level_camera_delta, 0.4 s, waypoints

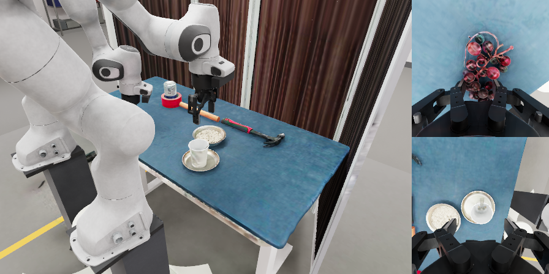R -5 434 775, 0 100 -1, -52 0 -85, 85. L -327 613 1031, -12 99 0, 2 0 -100, 47. Camera 640, 0 55 83, 100 0 0

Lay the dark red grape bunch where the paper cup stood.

R500500500500500500501 L499460498500500500460
